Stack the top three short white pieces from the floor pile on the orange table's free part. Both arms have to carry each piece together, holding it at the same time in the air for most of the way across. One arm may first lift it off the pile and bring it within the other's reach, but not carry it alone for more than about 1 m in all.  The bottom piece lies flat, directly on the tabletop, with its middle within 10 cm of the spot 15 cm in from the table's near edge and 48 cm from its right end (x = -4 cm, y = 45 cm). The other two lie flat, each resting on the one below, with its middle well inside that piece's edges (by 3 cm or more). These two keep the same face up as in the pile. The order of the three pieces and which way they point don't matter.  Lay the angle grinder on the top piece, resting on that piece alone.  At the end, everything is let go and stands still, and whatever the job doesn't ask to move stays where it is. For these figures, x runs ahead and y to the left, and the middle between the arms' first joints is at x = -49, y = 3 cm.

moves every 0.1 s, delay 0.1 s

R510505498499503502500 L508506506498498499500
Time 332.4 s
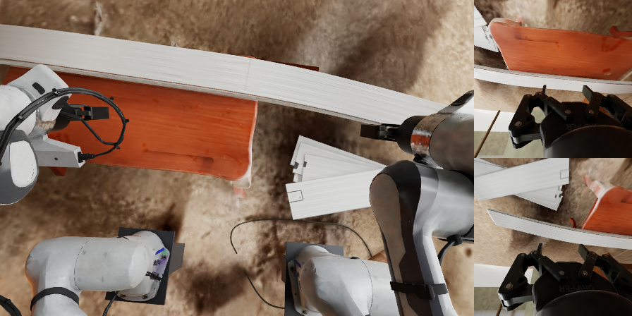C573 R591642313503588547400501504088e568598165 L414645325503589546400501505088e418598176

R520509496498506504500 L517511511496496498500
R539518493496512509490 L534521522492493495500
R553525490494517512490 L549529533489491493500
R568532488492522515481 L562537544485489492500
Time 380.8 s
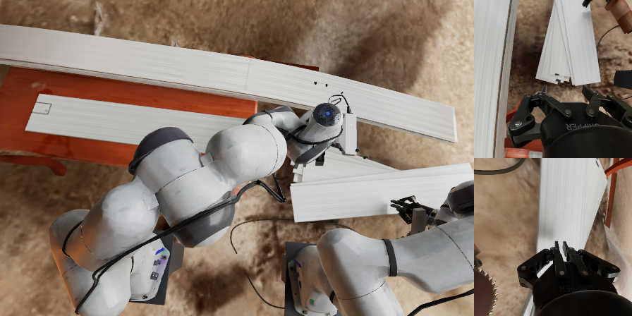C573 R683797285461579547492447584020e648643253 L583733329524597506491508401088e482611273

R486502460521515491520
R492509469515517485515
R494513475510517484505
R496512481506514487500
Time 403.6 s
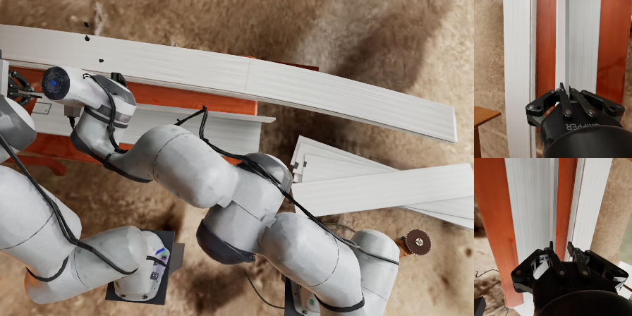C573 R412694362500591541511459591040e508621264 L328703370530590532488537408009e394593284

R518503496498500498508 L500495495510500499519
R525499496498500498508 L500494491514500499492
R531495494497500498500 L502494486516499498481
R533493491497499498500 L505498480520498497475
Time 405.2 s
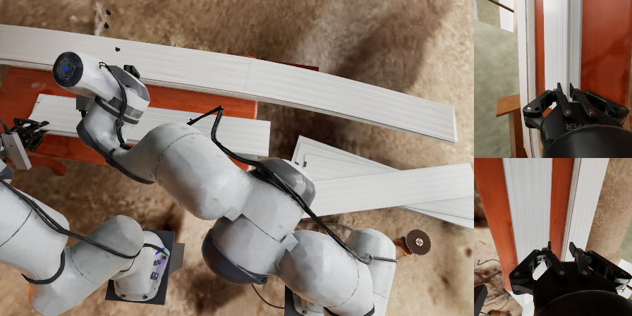C573 R425686362502592539510461592048e513608258 L324726350535560572490578439020e379598277

R506511494 L505515497
R505511494 L505512497499499498510
R505510494e498497491 L505510496499499498510
R505510494e497497490 L505507490498499498520
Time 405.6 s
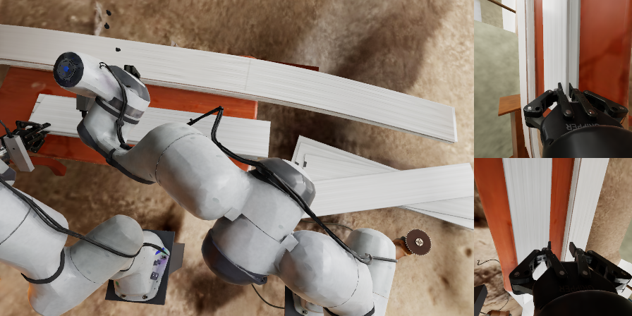C573 R426686362502592538510462592048e513608258 L324727349535559573491579440023e377599277

R505510494 L504502485499499499511
R504512495 L502490478500499499519
R504514496 L502481472500500499510
R505514497 L506466474500500498516
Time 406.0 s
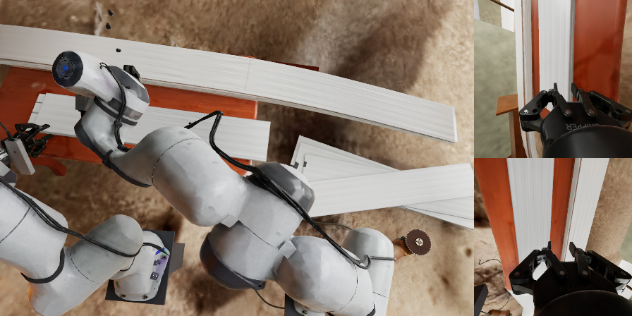C573 R426685361502592538510462592048e512607256 L322729346534560573491579439044e377600277

R505514498 L511454479500501498507
R504514497 L515448484499501498507
R504513497 L519449491499501497500
R504513497 L520456495498500496500
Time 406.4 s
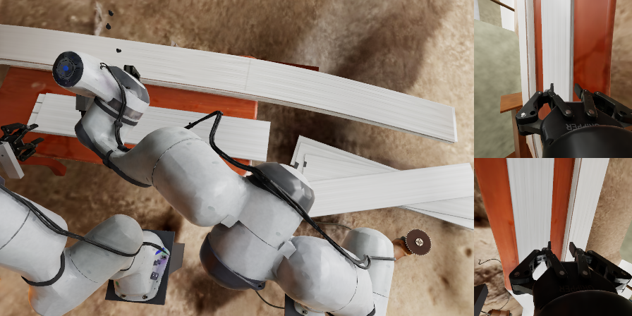C573 R426685361502592538510462592048e512607256 L319721343533559573489580440055e378596273

R504513497e496501493 L521464497498500496500
R504513497e496501492 L521472497497500496500
R504513497 L520478497497501496500
R504514497 L519481496497501496500
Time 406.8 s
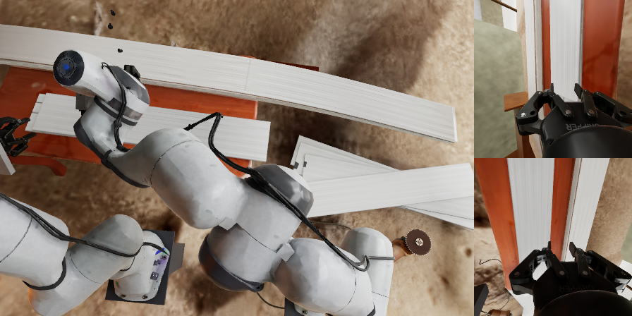C573 R426685361502593538510462592048e512608255 L320711344533559574490580441055e382591269

R504514497 L517483495497500496500
R505514498 L517483494497500496500
R505512499 L517483494497500496500
R504509499 L517483494497501496500
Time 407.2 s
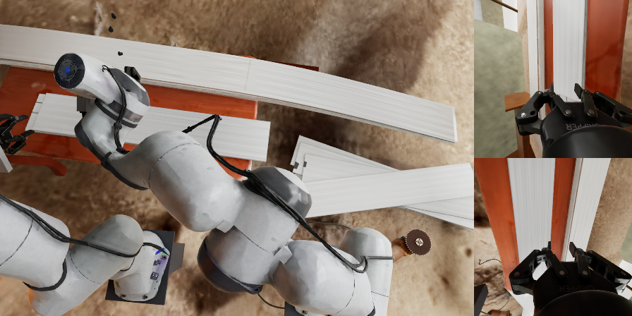C573 R426686361502592538510462592048e511608254 L320708345533558574490580441055e383589268

R503508498 L518485494497501496500
R503507498 L517488493497501496500
R503507498 L517490493497500496500
R503508498 L517492492497500496500
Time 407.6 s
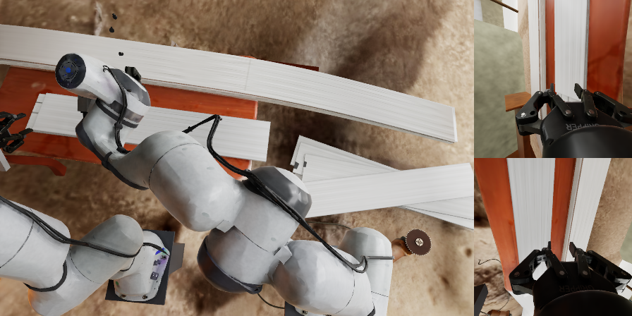C573 R426687361502592538510462592048e511608254 L320706346533558574490580441055e384589268

R503508498 L517492492497500496500
R503508498 L517492492497500497500
R503508498 L517492492497500497500
R503508498 L517492492497500497500
R502507498 L516492492497500497500
R502504498 L516492492497500497500
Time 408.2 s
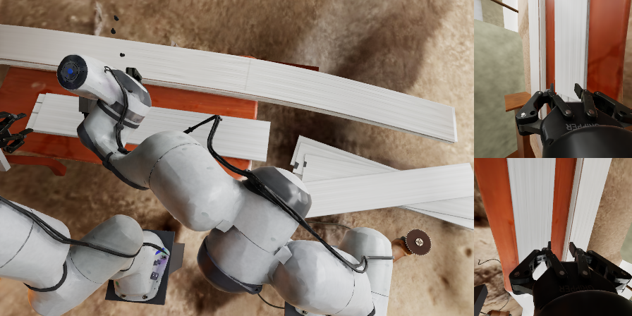C573 R426688361502593538510462592048e511608254 L321706345533558574490580441055e384588268

R501501498 L514492493497500497500
L511493494497500498500
L510495495498500498500
L509496495
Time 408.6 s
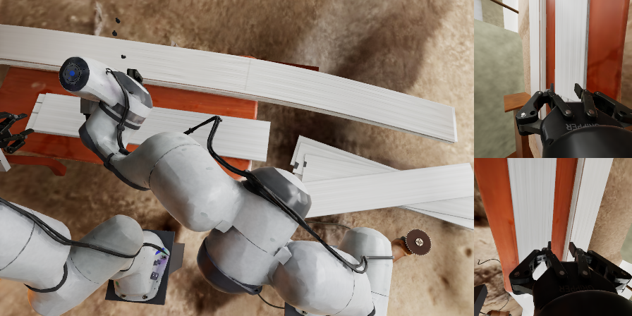C573 R427689360502593538509462592048e511608254 L322705345534559574491580441055e385588267

L509496495
L509496495
L508495496
L508495496
L506496497
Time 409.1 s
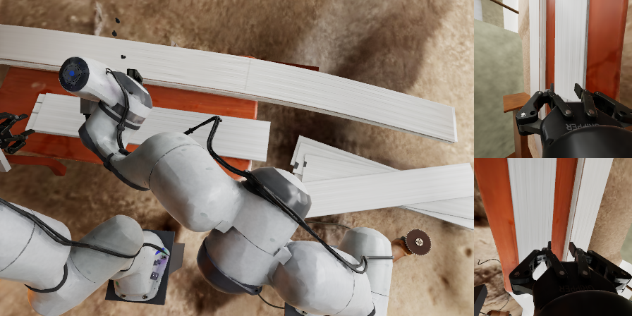C573 R427689360502592538509462592048e511608254 L323705344534559573492580440055e386587266

L504497498
L503499498
L503499498
L502499499
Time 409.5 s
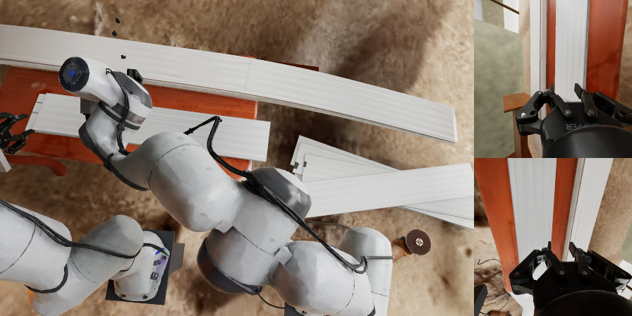C573 R427689360502593538509462592048e511608254 L324705344534559573492580440055e386587266

L502499499
L502499499
L502499499
L502499499
L502499499
L501499499
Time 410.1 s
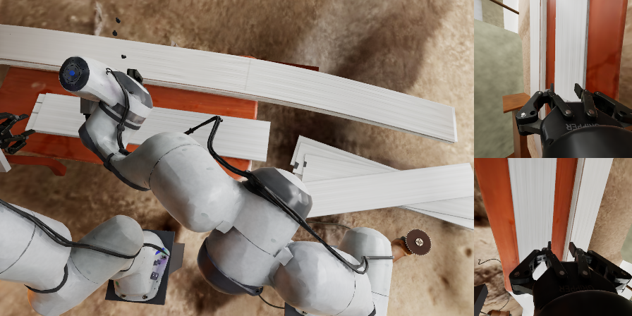C573 R427688360502593538509462592048e511607254 L324705344535559573492579440055e387586266

hold
hold
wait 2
R511501503 L509500506498500500500
R523503505500499501500 L518500512496500500500
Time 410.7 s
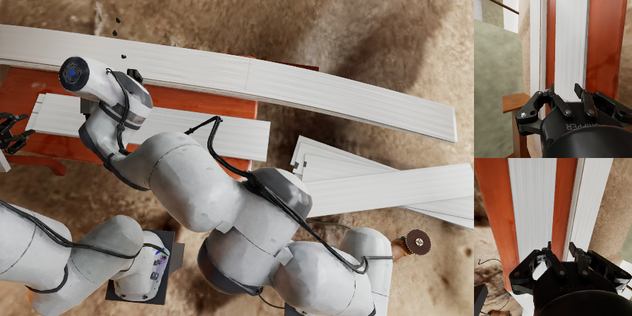C573 R427689360502593538510462592048e512607254 L325704344535559573492579439055e387586266

R547505509500498503500 L535499523493500501500
R566505510499498504500 L549498532492500501500
R586506510498497506500 L564497541490499502508
R598506508497497507500 L572496544489499502508
